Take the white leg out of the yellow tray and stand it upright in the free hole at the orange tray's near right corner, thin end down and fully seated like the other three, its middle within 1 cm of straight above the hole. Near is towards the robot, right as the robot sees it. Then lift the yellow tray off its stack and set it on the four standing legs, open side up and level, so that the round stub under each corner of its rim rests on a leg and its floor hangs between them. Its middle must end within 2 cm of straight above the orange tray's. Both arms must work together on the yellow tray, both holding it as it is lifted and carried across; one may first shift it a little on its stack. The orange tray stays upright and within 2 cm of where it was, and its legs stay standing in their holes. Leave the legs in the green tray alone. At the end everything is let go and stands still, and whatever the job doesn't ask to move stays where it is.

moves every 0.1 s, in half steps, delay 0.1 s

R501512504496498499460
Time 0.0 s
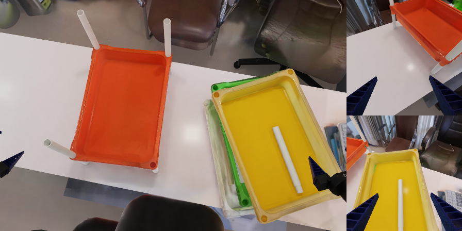C573 R603689280482558580598500522097e598657164 L372721296551559563578499438104e367628222

R501522508492498499460
R502526512490498499470
R502526512490498497489
R502526512490496497500
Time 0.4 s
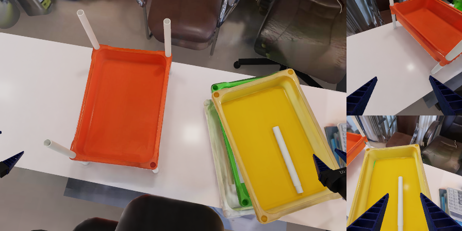C573 R603695281481564575597501524061e601655167 L372721296551559563578499438104e367628222

R502526512490496499500
R503516508
R503516508492498499500
R501522510488498498500
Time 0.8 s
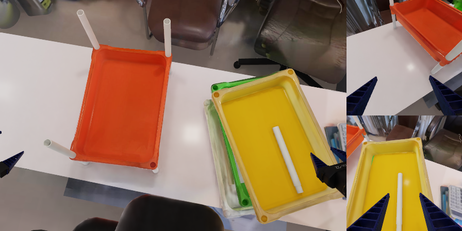C573 R604698283480568571597501526060e603651172 L372721296551559563578499438104e367628222

R501526510486498498500
R503526510486496498500
R503516508490498499500
R505518505484496498500
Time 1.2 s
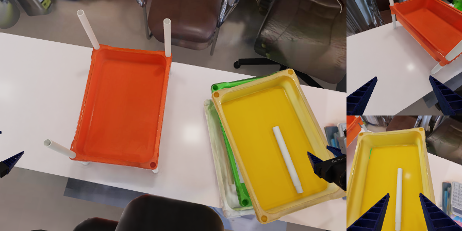C573 R604703284480575563596503527060e606645179 L372721296551559563578499438104e367628222

R505524505475494498500
R507518505481496497500
R506514497479498497500
R503514493471496496500
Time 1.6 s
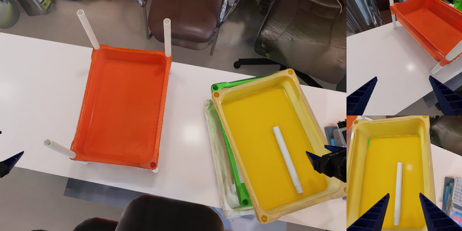C573 R604708284479584550595506530060e608636189 L372721296551559563578499438104e367628222

R501508492467498493500
R500506488466498491500
R496506486470500490500
R496510484472502490500
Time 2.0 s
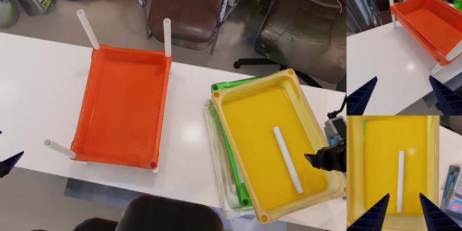C573 R604709283484594529595508530060e606624203 L372721296551559563578499438104e367628222

R494510487479500493500
R495510491485500492500
R495510491485502492500
R493510491487502494500
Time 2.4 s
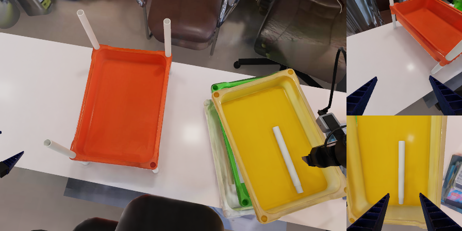C573 R602711281489598516596506528060e603617212 L372721296551559563578499438104e367628222

R495508493489502494500
R493508493489502494500
R493506495491500495500
R495508495493500497500
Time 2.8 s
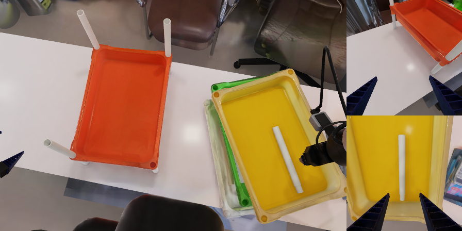C573 R601712280493599509596504527060e600614218 L372721296551559563578499438104e367628222

R493508497493502497500
R493508497493502497500
R494506499493502495500
R494506499493502495500
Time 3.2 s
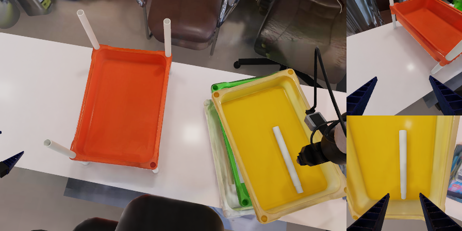C573 R599714279497600504597502525060e598613222 L372721296551559563578499438104e367628222

R494508499493500497500
R495508497493502497500
R496508499493502495500
R494506499493500495500
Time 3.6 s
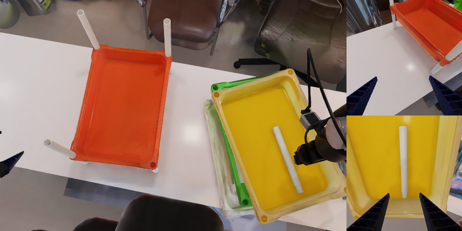C573 R598715278499600500597501525060e596612225 L372721296551559563578499438104e367628222

R496504499
R500500500
hold
hold
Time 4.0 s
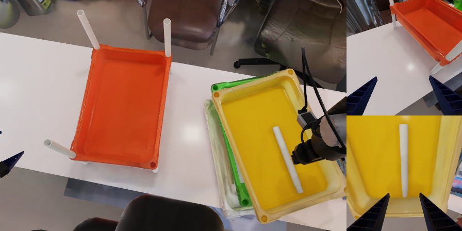C573 R598715278500600498597500525060e595612228 L372721296551559563578499438104e367628222

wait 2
R500512500498500500500
R500524500496500499500
R500530500494500499500
R500530500494502499500
R502530500494502499500
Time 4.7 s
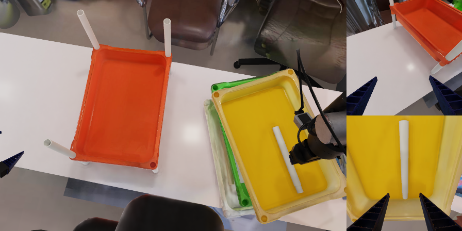C573 R598721278501600494597500524060e594613232 L372721296551559563578499438104e367628222

R500526500496500499500
R500526502496500499500
R500526502494500499500
R502528500494500499500
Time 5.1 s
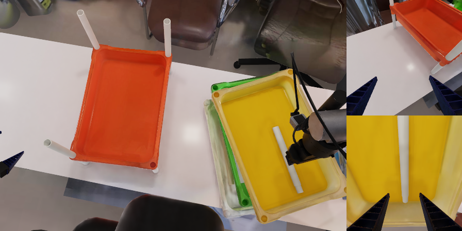C573 R598726278502599490597501524060e592616238 L372721296551559563578499438104e367628222

R502528500493500497500
R500528500
R500526502496500499500
R502522500
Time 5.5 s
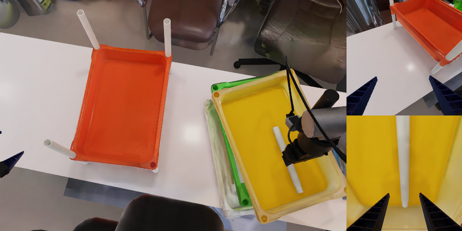C573 R598732278503599486597500524060e590619242 L372721296551559563578499438104e367628222

R500518500496500499500
R500518500
R500516502496500499500
R500514500
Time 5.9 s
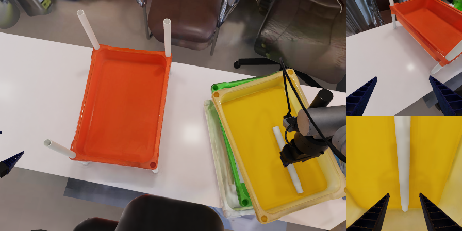C573 R598735278504598483597500524060e589622245 L372721296551559563578499438104e367628222

R500514502
R502512500498500500500
R500510500
R500510500498500498500
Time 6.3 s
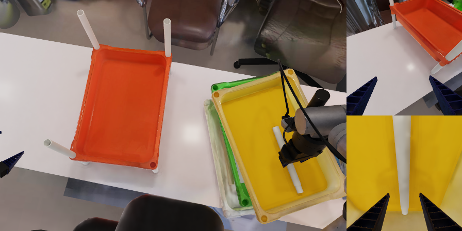C573 R598738278504598482597501525060e589624248 L372721296551559563578499438104e367628222

R500510502
R500510502498500500500
R500510500
R500510500498500498500
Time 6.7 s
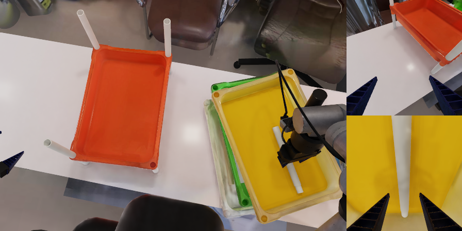C573 R598740278504598480597501525060e588626249 L372721296551559563578499438104e367628222

R500510502
R500510502498500500500
R500510500
R500510500498500498500
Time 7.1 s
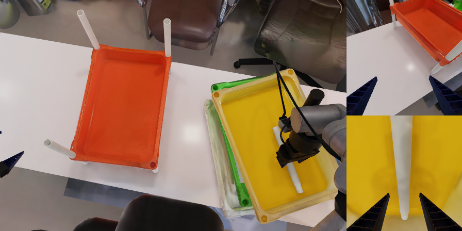C573 R598742278505598479597501525060e587628251 L372721296551559563578499438104e367628222

R500508500
hold
hold
hold
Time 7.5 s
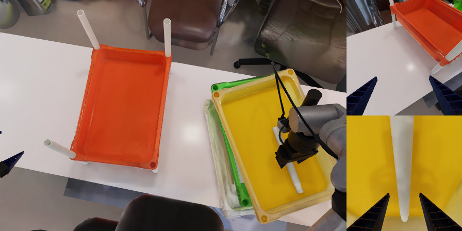C573 R598743278506597478597500525060e587629251 L372721296551559563578499438104e367628222

hold
R500500500500502500460
R500500500500502500460
R500500500500500500460
R500500500500500500472
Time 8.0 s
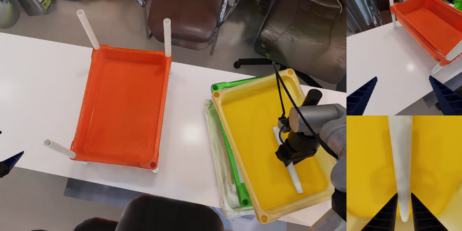C573 R598743278506597478597500524021e587629251 L372721296551559563578499438104e367628222

R500500500500500500480
R500500500500500500480
R500500500500500500480
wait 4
R492490503506500501490
R486480504510500503490
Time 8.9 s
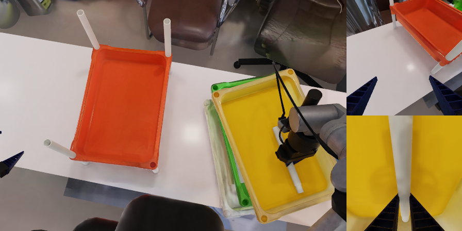C573 R597742278505598481597500524021e588627250 L372721296551559563578499438104e367628222

R485472506513500504490
R488480504510500503490
R486480504512500502490
R484476504512500502490
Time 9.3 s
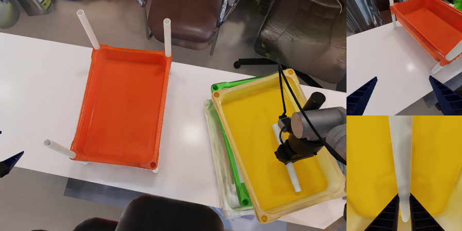C573 R595737279503599489597499524021e590621244 L372721296551559563578499438104e367628222

R483474507512500502490
R483474507514500502490
R488482504510500503490
R488482504508500503490
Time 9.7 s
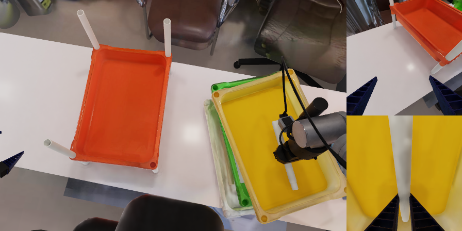C573 R592733280502600497597499523021e592616239 L372721296551559563578499438104e367628222

R487478506512500502490
R483476507515500504490
R480476505513498504490
R480476505513498504490
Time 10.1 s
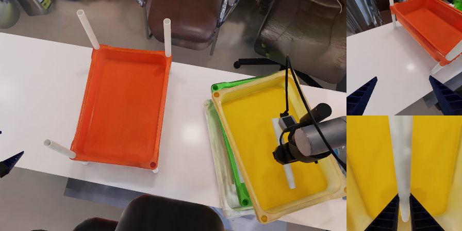C573 R589729282500600506597499523021e593614234 L372721296551559563578499438104e367628222

R486484504508500503490
R488484504508500503490
R485478506510498503490
R481476507513498504490
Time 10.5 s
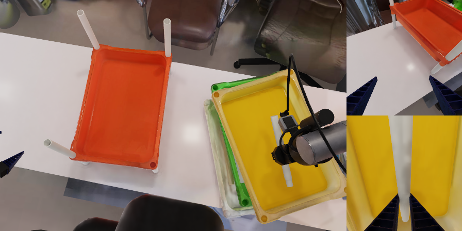C573 R586726283498599512597499523021e595612228 L372721296551559563578499438104e367628222

R481476507515498504490
R480476505513498504490
R484480504509496505490
R485482506511496505490
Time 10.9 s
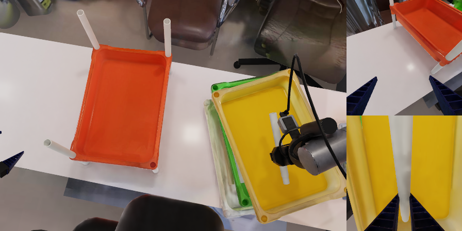C573 R583721284495598521597500525021e598611221 L372721296551559563578499438104e367628222

R483480507513496504490
R479476505513496504490
R479476507511496505490
R479476505511496506490
